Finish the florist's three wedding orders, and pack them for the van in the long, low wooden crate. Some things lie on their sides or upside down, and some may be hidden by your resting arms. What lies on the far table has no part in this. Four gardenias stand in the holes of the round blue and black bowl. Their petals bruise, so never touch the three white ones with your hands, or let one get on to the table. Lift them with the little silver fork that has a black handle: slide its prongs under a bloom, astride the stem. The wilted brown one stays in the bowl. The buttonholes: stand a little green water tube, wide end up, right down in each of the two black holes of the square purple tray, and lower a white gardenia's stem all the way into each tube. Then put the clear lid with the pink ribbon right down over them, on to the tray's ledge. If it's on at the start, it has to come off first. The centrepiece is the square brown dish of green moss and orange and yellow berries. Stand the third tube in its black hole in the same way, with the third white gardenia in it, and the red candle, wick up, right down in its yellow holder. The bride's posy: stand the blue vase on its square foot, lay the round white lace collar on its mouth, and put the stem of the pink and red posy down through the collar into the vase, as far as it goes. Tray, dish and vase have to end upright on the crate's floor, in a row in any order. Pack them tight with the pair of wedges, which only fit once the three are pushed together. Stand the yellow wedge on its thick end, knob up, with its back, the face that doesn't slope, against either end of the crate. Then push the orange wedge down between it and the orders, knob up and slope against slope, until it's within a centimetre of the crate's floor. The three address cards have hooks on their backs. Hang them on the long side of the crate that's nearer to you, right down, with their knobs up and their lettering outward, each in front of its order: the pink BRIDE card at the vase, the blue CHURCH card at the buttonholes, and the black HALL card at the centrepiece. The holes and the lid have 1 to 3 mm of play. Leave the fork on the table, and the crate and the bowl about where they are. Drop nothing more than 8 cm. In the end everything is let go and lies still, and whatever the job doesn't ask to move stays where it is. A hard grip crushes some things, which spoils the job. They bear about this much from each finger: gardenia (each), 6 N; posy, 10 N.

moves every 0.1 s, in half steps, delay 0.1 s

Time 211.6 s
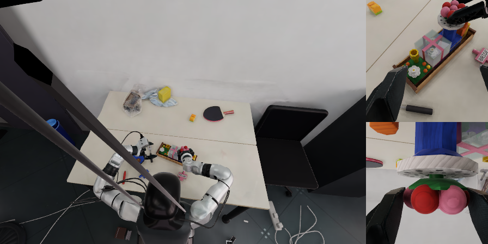C551 R510722376490556582401500487060e553678319 L469708366580550533538500407077e416692311

R504508498
R502508498
R504508498
R504506498
R502504498
hold
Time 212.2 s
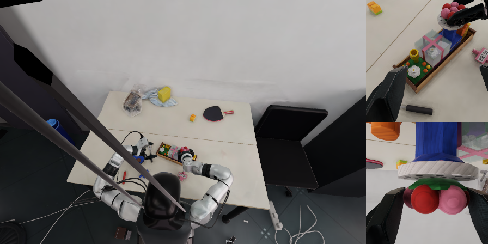C551 R510723376490556582401500487060e553678320 L469708366580550533538500407077e416692311

hold
hold
R502500500500500500516 L480514499485492511467
R502500500500500500516 L462528500471486520467
R502488494500500500509 L432550494450474535480
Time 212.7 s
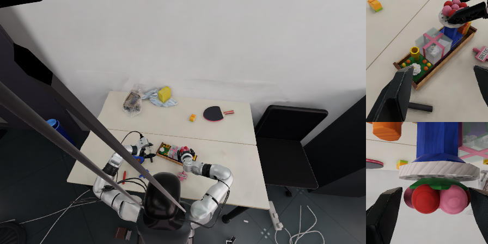C551 R510723376490556582401501488070e553678319 L467709366578554532540497408056e417691311

R501478488 L411568487434466544500
R501456476498500504500 L394578476427458552500
R500440466496502508500 L388584468425454554500
R504456466482514531500 L383584456427450556500
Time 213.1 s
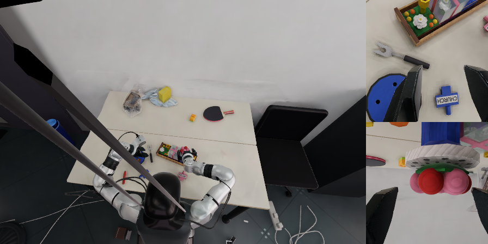C551 R512718374490556583401500489075e555676317 L454717364556580520558479421044e419684316

R506482470467524552500 L381582453429448558500
R511496475458534570500 L387576444431446560500
R511500477454538577500 L386568440435446562500
R509500479452538581500 L396556438443450561500
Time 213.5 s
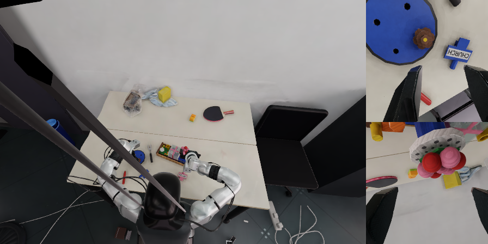C551 R515714369485566573405470508075e560673311 L436730357524597494584476452044e424680321

R507500482453538583500 L407546441451454559500
R507500482455538583500 L429530454465464548500
R503498482455538583500e520518469 L444516465476472539500
R503496482455536585500e518520471 L463504482487484525500
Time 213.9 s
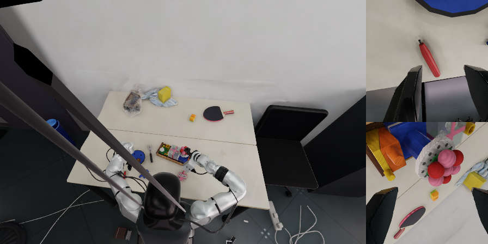C551 R518715365468574558434438543075e564674305 L424738348501595470597493478044e430682327

R501488484457536585500 L478498493495492514500
R501480486459536584500 L490496499498496506500
R503484484459538586500 L494496500e508484506
R507486484457538587500 L494496500e508484506
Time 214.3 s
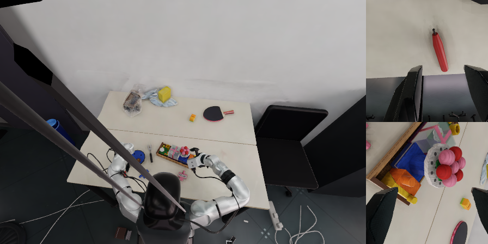C551 R520716362446569548481434572075e567676300 L421738346495594466599499483044e432683328

R509484485459538586500 L496498500
R509482487459538586500 L492500498
R513482487459540586500 L492498500
R515482487462538580500 L494498500
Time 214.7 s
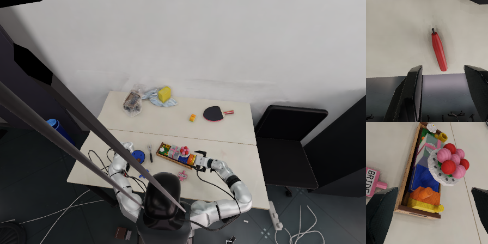C551 R522717358427550547528459587075e569678295 L421738346496594466599499484044e433682328

R517482489464536574500
R516484493473526558500
R512486495480520543500
R508490500491512525500
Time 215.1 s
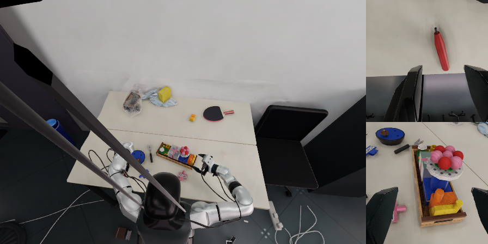C551 R525715356421531553554494584075e570679292 L421738346495594466599500484044e433681328

R506492502497508512500
R502494500500502506500
hold
hold
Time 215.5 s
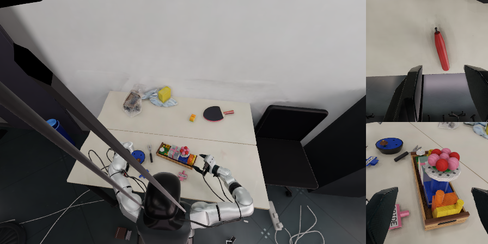C551 R526715356421527555557499582075e570680292 L421738346494594466599500484044e433681328

hold
hold
hold
hold
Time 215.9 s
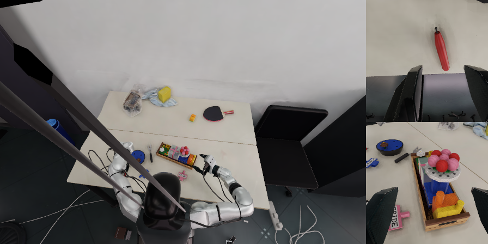C551 R526714356421526555557500582075e570680291 L421738346494594466599500484044e432682328

hold
L500522496
L500544492
L502550492
L504544498
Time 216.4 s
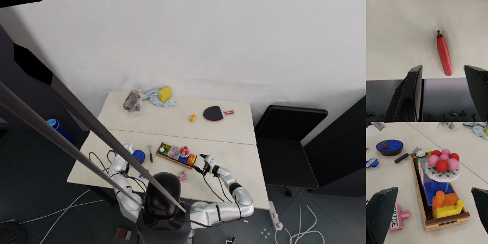C551 R526714356421526555558500582075e570680291 L420743345494594465599501483044e432684328

L502534500
L502526498
L502516498
L502510498
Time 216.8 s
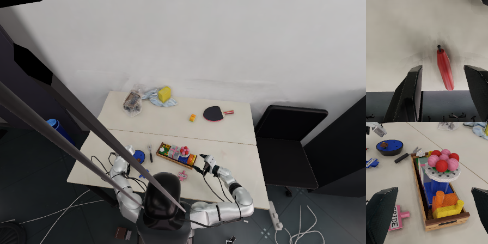C551 R526714356421526555558500582075e570680291 L420748344494594466599500484044e433688328

L502506500500500498494
L502504498500500498494
L502504498500500500488
L502504496500500500488
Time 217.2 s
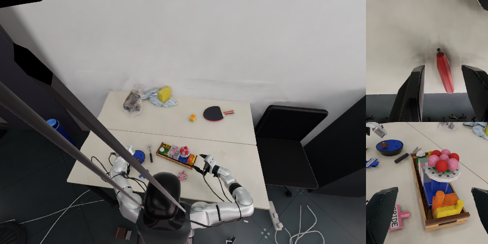C551 R526714356421526555558500582075e570680291 L420749345494594467599500484037e433689328

L500502498498500500488
L502502498498500498488
L498500500500500500488
L498500502502500500488
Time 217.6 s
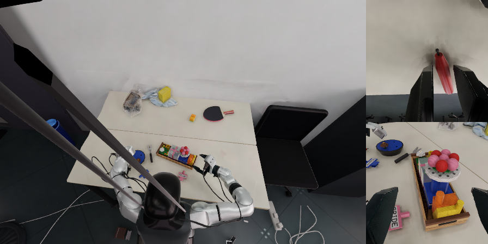C551 R526714356421526555558500582075e570680291 L421749344495594466599500484020e433689328

L502500502500500500490
L500500498500500500492
L498500498500500500493
L502500498500500500495
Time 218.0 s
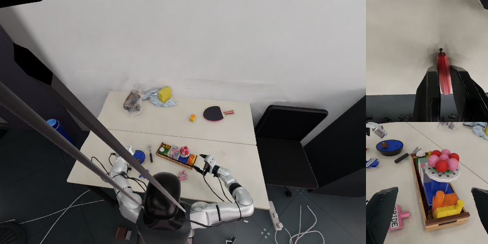C551 R526714356421526555558500582075e570680291 L421749344495594467599500484013e432689328

L500500500500500500504
hold
hold
hold
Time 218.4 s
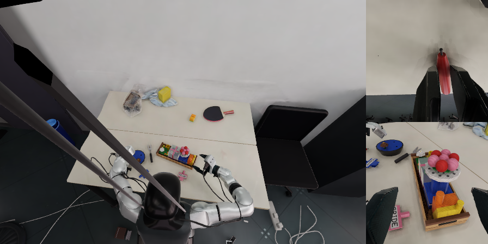C551 R526714356421526555558500582075e570680291 L420749344494594467599500483013e432689327

hold
L500480500
L500460500
L513442519512506493500
L528436534523514485500
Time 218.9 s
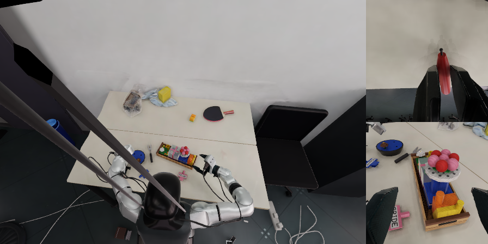C551 R526714356421526555558500582075e570680291 L420744345495595468599500483013e430686327

L556428563542524472500
L579422582558530465500
L599420593570532464500
L613416594574532466500
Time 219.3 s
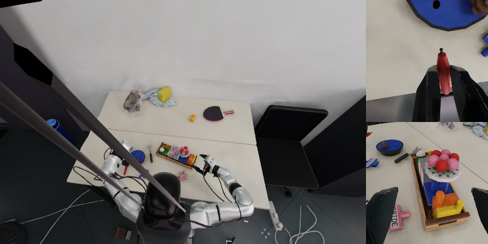C551 R526714356421526555558500582075e570680291 L429731357508600498595492469013e425679323

L623422593576528468500
L626424595579524472500
L629428595583516473500
L631426595587510475500e508548504
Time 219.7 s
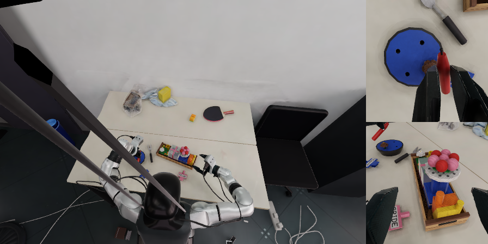C551 R526714356421526555558500582075e570680291 L446724369522592531588494453013e423683321

L633432585589500475500e512554501
L634440575589494477500
L629460553577492478500
L605460546573486480500
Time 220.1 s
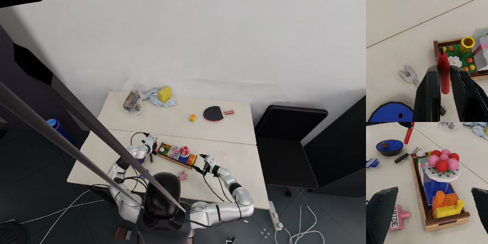C551 R526714356421526555558500582075e570680291 L470719382533565568587507451013e427695322

L572470536559486485500
L555478525547488489500
L529488518532490494500
L515500511520494497500
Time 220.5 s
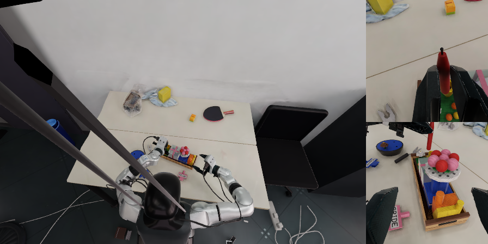C551 R526714356421526555558500582075e570680291 L485718388532538587591513460013e435706322

L498498508510496497500
L500490504508500498500
L502484502506500498500
L502484502506500498500
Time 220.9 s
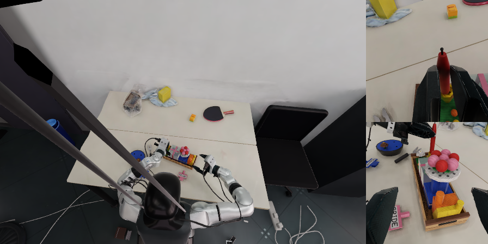C551 R526714356421526555558500582075e570680291 L485720388530536588592515462013e436708322

L502484502
L502484502
L502486502
L502490502
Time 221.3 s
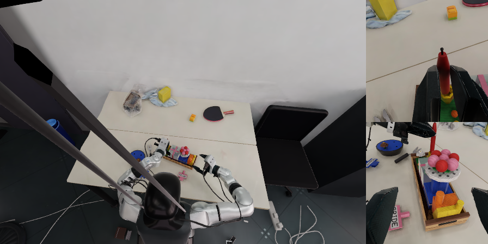C551 R526714356421526555558500582075e570680291 L485719389531535589591515462013e436708321

L500494500
hold
hold
hold
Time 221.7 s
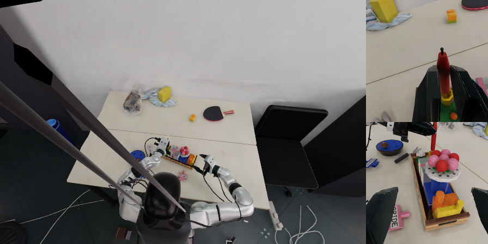C551 R526714356421526555558500582075e570680291 L485718389531533589592514462013e436708321

hold
L498502500
L498504500498500498500
L498508500
L500510500
L498508500
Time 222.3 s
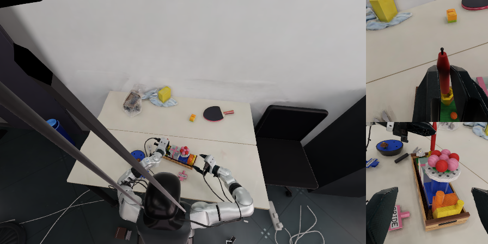C551 R526714356421526555558500582075e570680291 L485718388531534589592514463013e436708321

L500504500
L502508500
L500508500
L500510500
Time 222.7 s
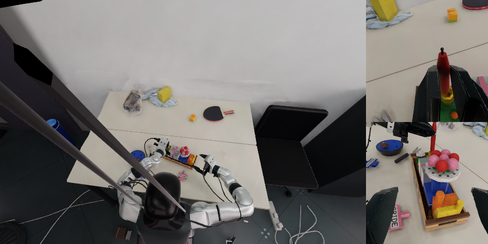C551 R526714356421526555558500582075e570680291 L485719389531533589592513463013e436708321

L502512500
L502516500
L502520498
L502522498
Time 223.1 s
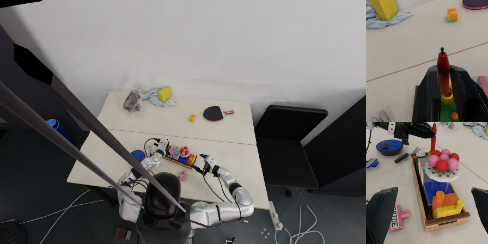C551 R526714356421526555558500582075e570680291 L485720389531532589592513463013e436709321

L500526498
L498532498496500504500
L498536496494498504500
L496534494492498506500
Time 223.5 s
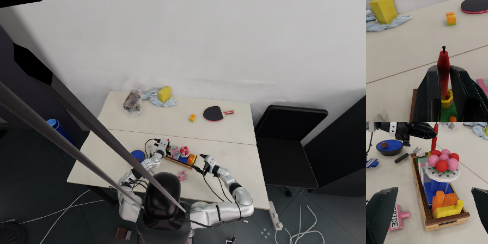C551 R526714356421526555558500582075e570680291 L486720389533529590592512463013e436710320

L494534494490500507500
L494534492490500509500
L494532492490500507500
L494534492490500507500
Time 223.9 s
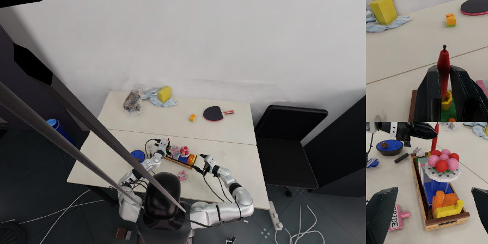C551 R526714356421526555558500582075e570680291 L486720389533529590592512463012e436710320

L494534494490498507500
L494530494490500509500
L496528492492500506500
L496528492492500506500
L496526494492500506500
L496526494492500506500
L496526494492500506500
L496526494492500506500
L494526494492500506500
L494526494492500506500
L496526494492500506500
L496526494492500506500
L494526494492500506500
L494510494492500506500
L494496494492500506500
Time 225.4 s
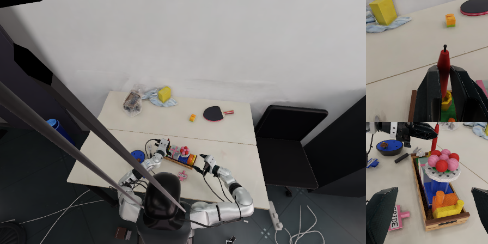C551 R526714356421526555558500582075e570680291 L486720389533528590592512463012e436710320

L492496494494498498500
L494492498497496488500
L496492500503496480500
L498494500505498478500
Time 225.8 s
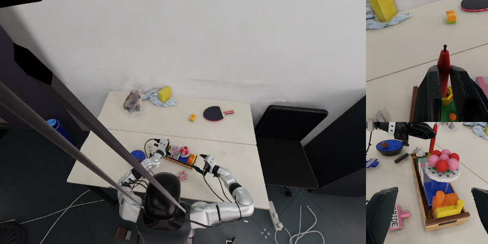C551 R526714356421526555558500582075e570680291 L485720389532531589592510463012e436710320

L500494500505500484500
L502496502504502492500
L504496502
L504496500
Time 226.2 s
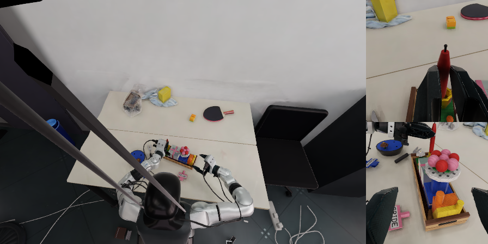C551 R526714356421526555558500582075e570680291 L484720389534527590593504464012e435711318

L502496500
L502496500
L502496500
L502496500
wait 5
L504494500502500496500
L506492498504502492500
L504492500504502494500
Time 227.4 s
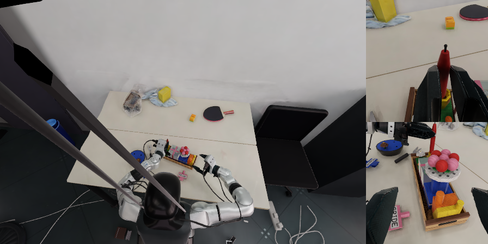C551 R526714356421526555558500582075e570680291 L485720388535526590593502463012e435712318

L500490502
L500490502
L498490502
L498490502
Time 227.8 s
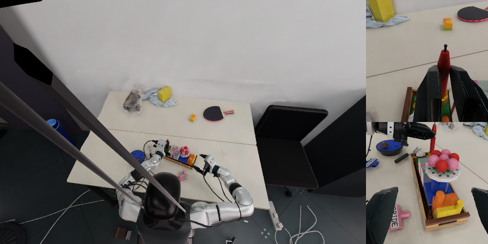C551 R526714356421526555558500582075e570680291 L485720388536526590593500463012e435712317

L498492504
L498494504
L498494502
L498496502
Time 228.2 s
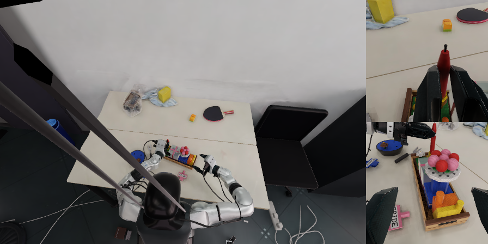C551 R526714356421526555558500582075e570680291 L485719388536525590593500462012e435712317

hold
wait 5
L500500502
L498502502
L498506500
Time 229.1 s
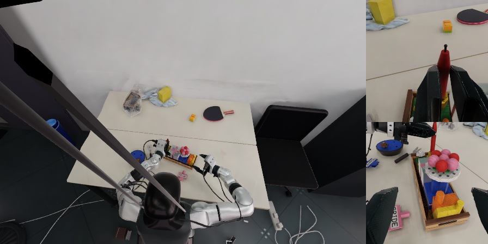C551 R526714356421526555558500582075e570680291 L485719389536524590593501463012e435712317

L500508500
L500510500
L502514498
L502516496
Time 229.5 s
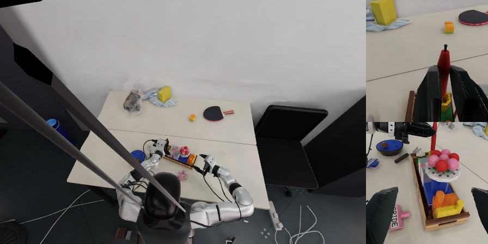C551 R526714356421526555558500582075e570680291 L485719389535523591593501463012e435712317

L502518496
L502520496
L504522496
L504526496
